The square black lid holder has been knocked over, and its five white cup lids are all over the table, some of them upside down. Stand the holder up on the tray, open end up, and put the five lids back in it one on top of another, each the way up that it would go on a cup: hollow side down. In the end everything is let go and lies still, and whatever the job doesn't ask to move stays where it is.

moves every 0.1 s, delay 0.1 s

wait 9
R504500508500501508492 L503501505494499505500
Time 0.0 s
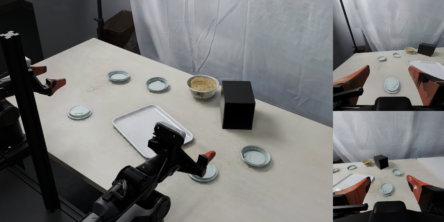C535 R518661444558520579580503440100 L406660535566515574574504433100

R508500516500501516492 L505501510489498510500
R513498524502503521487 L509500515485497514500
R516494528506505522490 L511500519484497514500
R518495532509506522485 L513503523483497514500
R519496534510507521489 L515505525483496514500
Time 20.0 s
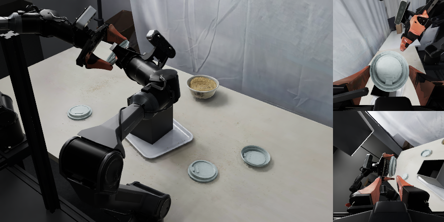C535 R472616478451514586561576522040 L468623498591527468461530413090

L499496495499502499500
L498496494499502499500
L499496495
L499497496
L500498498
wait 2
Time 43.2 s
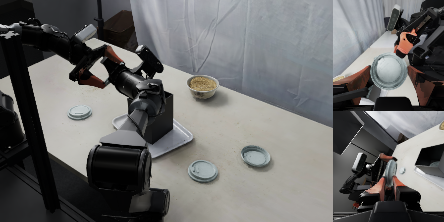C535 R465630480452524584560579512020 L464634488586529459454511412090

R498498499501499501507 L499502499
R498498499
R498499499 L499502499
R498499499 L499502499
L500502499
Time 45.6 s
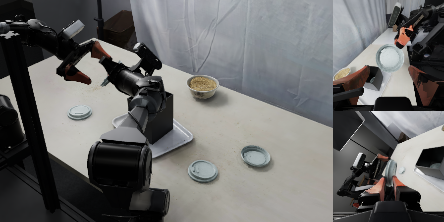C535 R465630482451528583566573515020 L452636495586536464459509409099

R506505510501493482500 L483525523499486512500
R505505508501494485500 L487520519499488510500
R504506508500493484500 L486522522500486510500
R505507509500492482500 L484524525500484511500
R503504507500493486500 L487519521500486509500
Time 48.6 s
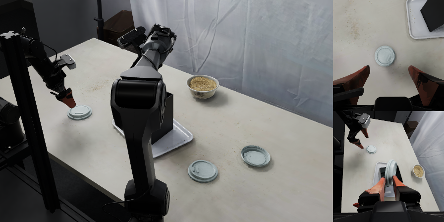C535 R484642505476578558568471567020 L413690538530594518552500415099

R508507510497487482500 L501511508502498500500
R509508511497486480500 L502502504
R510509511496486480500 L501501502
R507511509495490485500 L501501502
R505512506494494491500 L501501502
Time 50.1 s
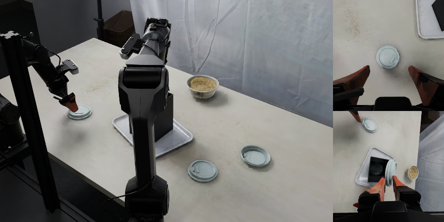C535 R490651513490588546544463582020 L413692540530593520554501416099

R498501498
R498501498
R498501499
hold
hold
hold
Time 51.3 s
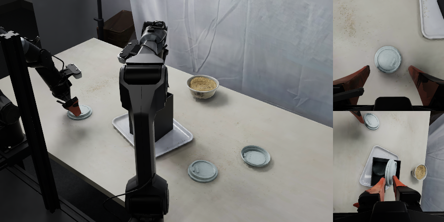C535 R487662514490595531550478584020 L416699542530593520553501415099

R502529503490505504500 L506512505
R503533503491504504500 L506513505
R503526503493504503500 L504511503
R502524502495504503500 L503509503
R501521502497503503500 L503509502
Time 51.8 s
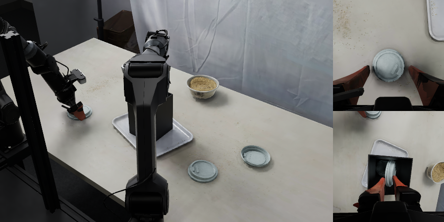C535 R488673515489597520552488584020 L418704543530593520554501416099

R501520502498503502500 L502508502
R501520502499503502500 L502507501
R502514501500503501500 L501504500
R501508500
R501504500501502501519 L500501499500500500495
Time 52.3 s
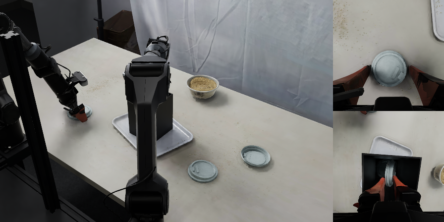C535 R488679515488598518553491584020 L419706544531593521554501416099

R501502500501502502519 L499501499500500500495
R501502500501502502510 L499501499499500500494
L499501499499500500494
L499501499499500500494
L499501498499500500494
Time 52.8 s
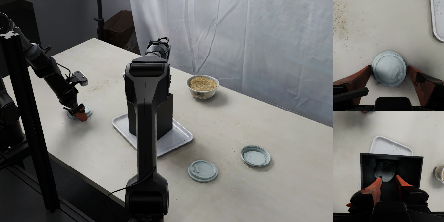C535 R488680515487597519555491583037 L419706544531593521554501416091

L499501498499500500495
L499500499499500501495
L501486497500501500507
L503471496500502499500
L505463497
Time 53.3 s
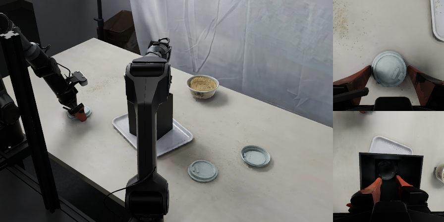C535 R488680515487597519555491583037 L419702543531593519553500415090

R497488496501500499505 L517459492503509496500
R494477492502500499505 L527459484505514493500
R495465491504500499500 L530463481506517492500
R497460489505500499500 L528467482505516493500
R499459488505500499500 L526469484505515493500
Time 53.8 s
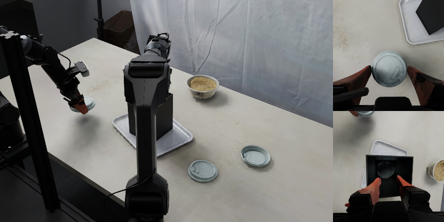C535 R488669513487596527556485581042 L427690536540590516536500407090

R499471491503500499500 L519477490504510494500
R497482490501505503500 L521475488504512493500
R496487490500511507500 L526470483504514492500
R496490490499512508500 L526470483504514492500
R496492489499514510500 L527468481503514492500
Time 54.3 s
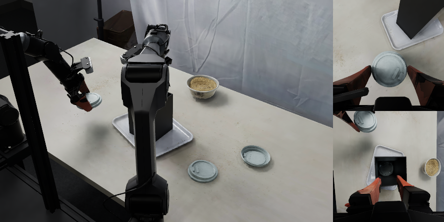C535 R487661510484594531565486575042 L435682530548587511519502402090

R495493488498515511500 L528467479503515492500
R495494489498513510500 L526468481503514492500
R495493491499514510500 L526467479503515492500
R495492490499514511500 L527465477502516492500
R496493491499513510500 L525467478502514492500
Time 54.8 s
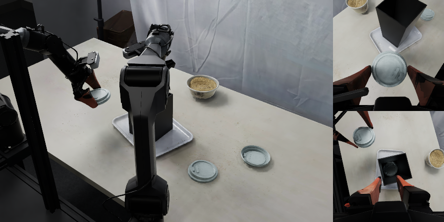C535 R485658506478592533579497561042 L445672521555583502499503400090

R496492492500514511500 L525466477502515492500
R496492492500515511500 L526466476502515492500
R496492493500514510500 L525468477501515492500
R496492493499514510500 L525468475501515492500
R496492493499514511500 L525468473501516493500
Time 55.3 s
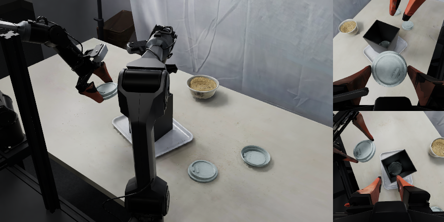C535 R483655502472589537588508546042 L454663514561579493481506402090

R496492493499513511500 L523469475501515493500
R496492493499514511500 L523468474501515493500
R496492493499514511500 L524467472500515492500
R496492493500514511500 L522468473500514493500
R495491492499515513500 L515477482500509494500
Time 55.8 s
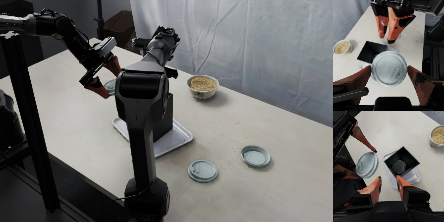C535 R482652499467585541593523528042 L463653504564574480461509408090

R495490491499517515500 L507485490500505496500
R495489490499519516500 L504491495500502498500
R494488489499520517500 L503492497
R494488489498519517500 L503491497
R494488489498519518500 L503491498
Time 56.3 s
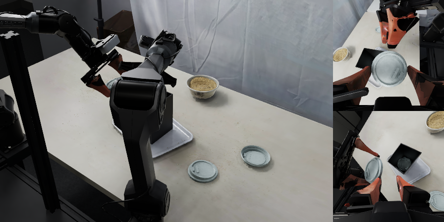C535 R479647493461577550589545500042 L465650502564573478458510410090

R494488489498519518500 L502493498
R495488490498519518500 L501496499
R497492494499512512500 L500498499
R497493495499511511500 L500498500
R497493494499510511500
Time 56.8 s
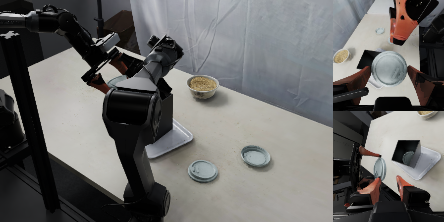C535 R477643489457570557576562481042 L465649501565573478457510410090

R497493494499511511500
R498495496499507508500
R498496497499507507500
R498495496499507508500
R497494495499508510500
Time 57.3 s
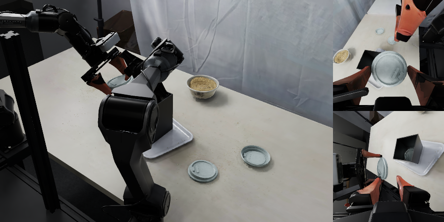C535 R476641487456567560567569472042 L465649501565573478457510410090

R497494495499508510500
R498496497500506507500
R499498499500503503500
hold
hold
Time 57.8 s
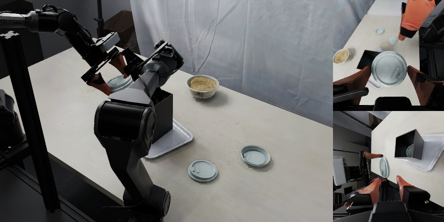C535 R475639486455563563558574467042 L465649501565573478458510410090

hold
R495505507501500501500
R491509513
R489511515501499502500
R490511513
R492511511
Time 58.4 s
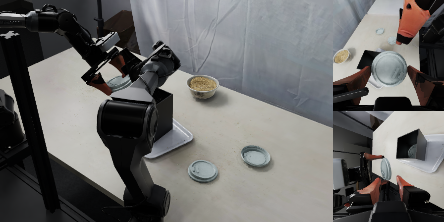C535 R473641490455561565556576468042 L465649501565573478458510410090

R493511509
R493511508
R494510508
R494510508
R494510508
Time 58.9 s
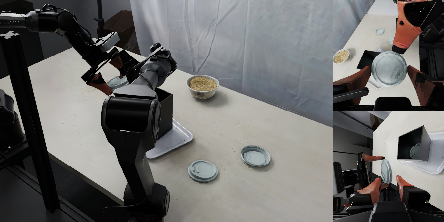C535 R471643492454561565556576468042 L465649501565573478458510410090

R495510507
R496508504
R497506502
R498505501499498499495
R498505501499498499495
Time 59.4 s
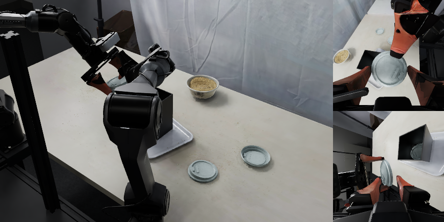C535 R470645494454561565556576468040 L465649501565573478458510410090

R498505501499498499494
R498504501499499500494
R499502501500499500494
R499501500500500500494
R499501500500500500494
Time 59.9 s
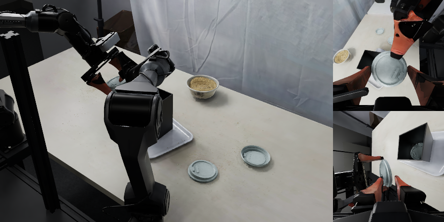C535 R470646494454561564557576468030 L465649501565573478458510410090

R500500500500500500494
R500500500500500500494
R500500500500500500494
R500500500500500500494
R501500500500500500494
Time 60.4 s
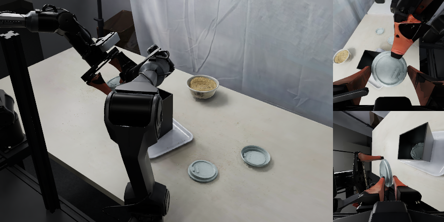C535 R469646494453561564557576468019 L465649501565573477457510410090

R501500500500500500494
R500501500500500499494
R500501500500500499495
R501501500500500500495
R502501500500500500507
hold
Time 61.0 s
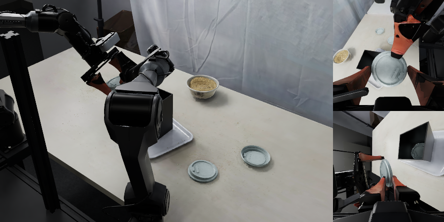C535 R469646494453561564557576469018 L465649501565573477457510410090

hold
hold
L500500500500500499514
L500500500500500499509
L500500500500500499505
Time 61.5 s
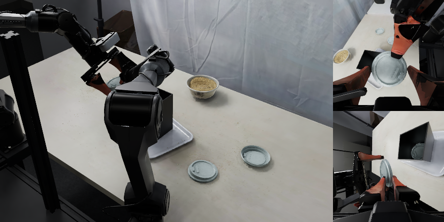C535 R469646494453561564558576469018 L465649501565572477458510410098

hold
R499498500
R499498500
R499498500 L490491504
R499498500 L480479508
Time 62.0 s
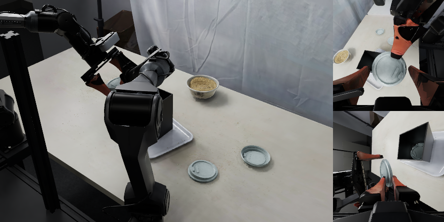C535 R469646494453561564557576469018 L464647502566572478458510410098

L476475508
R503498504495505503500 L483482505
R506498507490510506500 L491492502
R508498509487514508500 L496499501
R509500509485515509500 L498500501
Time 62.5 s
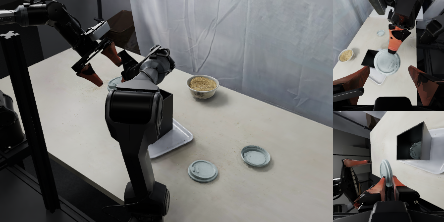C535 R471646496456564563549576457018 L459642503566571477458510410098

R509501509485515508500 L498500501
R509501509486515508500 L498500501
R509500508486516507500
R510500508487517507500
R510500509487518506500
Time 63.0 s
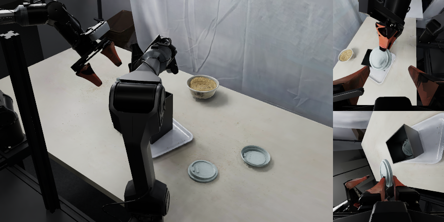C535 R476646501463571559526569433018 L459642503566572477458510410098

R510500509487518506500
R510500509488518505500
R510500508489519505500
R510500508489519505500
R511500509490520505500
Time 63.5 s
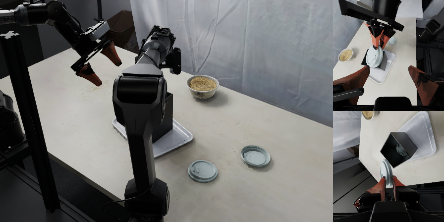C535 R480646505472578556499558418018 L459642503566572477457510410098

R511500509491520504500
R511500509491521503500
R511499509492521503500
R511500508492521503500
R509504507493516502500
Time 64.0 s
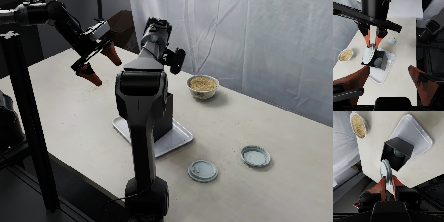C535 R484646510484583553470546417018 L459642503566572477457510410098

R507507505494511502500
R505508504495506501500
R503507503496504500500
R503506503496504500500
R503506503496504500500
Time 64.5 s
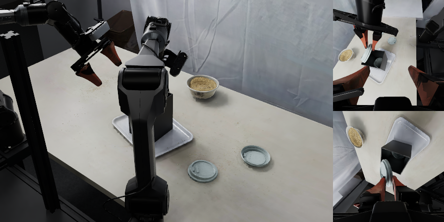C535 R486649512487587548459540418018 L459642503566572477457510410098

R503506503497503500500
R502504501
hold
hold
hold
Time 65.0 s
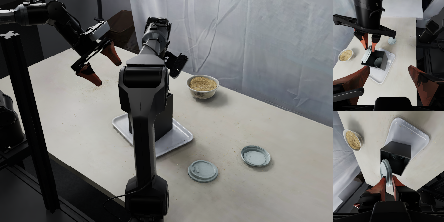C535 R487651513488588546456537418018 L459642503566572477457510410098

R502514504495502499500
R503528508492503499500
R504533508491504500500
R503537507489504500500
R502537507489504501500
R502533506490504501500
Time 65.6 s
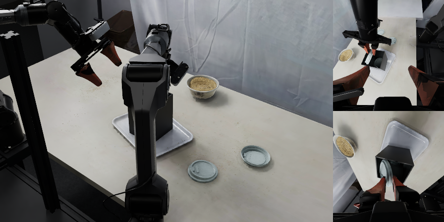C535 R488664516490593535451526417018 L459642503566572477457510410098

R501533504491503501500
R501533504493502500500
R501528503495501500500
R502523503
R501513502
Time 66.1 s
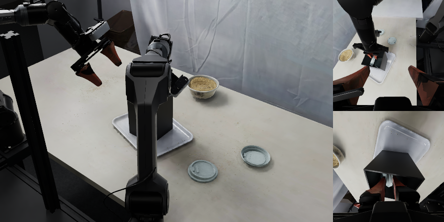C535 R489678517490596525448517416018 L459642503566572477457510410098

R500508501
R499504501501500499521
R499503501501500499521
R499503500501500500511
R500502499
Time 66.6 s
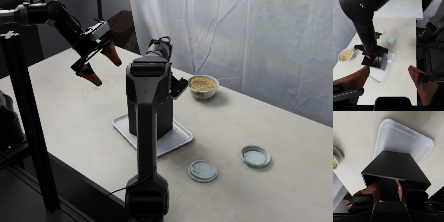C535 R489679518490596526448517416038 L459642503566572477457510410098

hold
hold
hold
hold
R497488496501499500505
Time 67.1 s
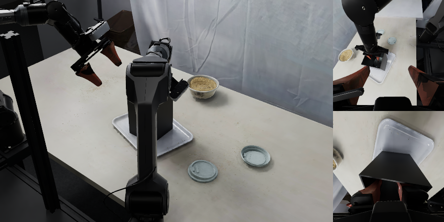C535 R489679517490596526448517416039 L459642503566572477457510410098

R494478492501499500505
R499458489505497498500
R504444486508495497500
R518452483510490493510
R530466481510486489510
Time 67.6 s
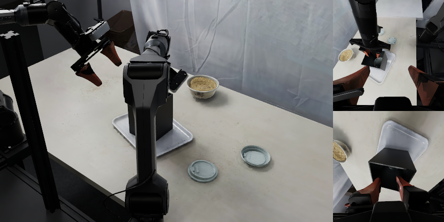C535 R490663513491593536455528415049 L459642503566572477457510410098

R527484485506489490505
R530492486505488488510
R535493485506486486509
R529494488505489489505
R531495487505489488510
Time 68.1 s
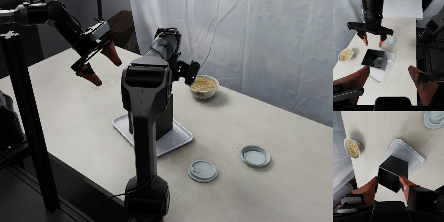C535 R501660507497591542474540412062 L459642503566572477457510410098

R534496484505487485509
R528497488503489488500
R531498487503488486510
R535499484502487484510
R529499487502490487505
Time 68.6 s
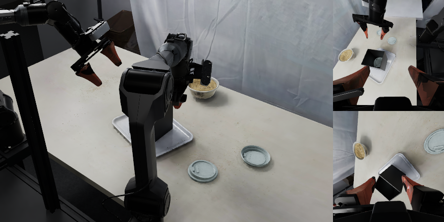C535 R513660501505589546496546411077 L459642503566572477457510410098

R531501485501489486510
R534503483500488484509
R529502486500490487505
R531503485499489486510
R534505483498487484510
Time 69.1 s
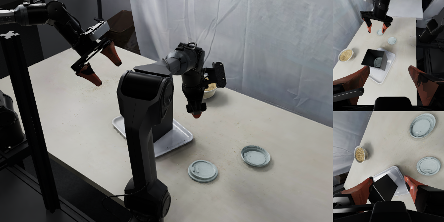C535 R524663495513588547517544412093 L459642503566572477457510410098

R529504485498489487505
R530507484497489486505
R533509482496488485505
R529507485496490487500
R530509484495489487500
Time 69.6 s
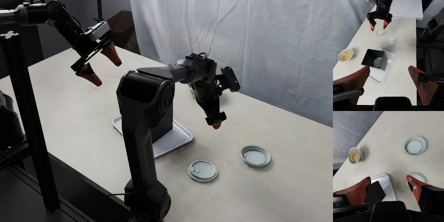C535 R534667488520587545536536414099 L459642503566572477457510410098

R532512482493488486500
R529513483494489488500
R530517483492489489500
R532521482490488489500
R529520483491489490500
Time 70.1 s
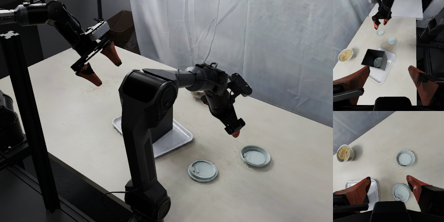C535 R545672482526587541553523418099 L459642503566572477457510410098

R528523482490488491500
R529525482490488492500
R528526483490489492500
R523526489492492494500
R517524495495494496500
